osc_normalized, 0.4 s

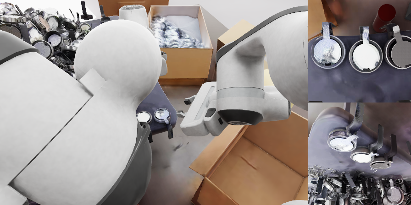R 421 -116 185, 37 73 -57, -89 46 0, 44. L 546 34 150, -13 -4 -99, -34 94 1, 62. Camera 32 -32 696, 62 2 -78, 2 -100 -1

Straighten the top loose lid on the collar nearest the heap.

[0.000, 0.000, 0.000, 0.000, 0.000, 0.000, -0.15, 0.001, -0.002, 0.004, 0.000, 0.000, 0.000, -0.65]
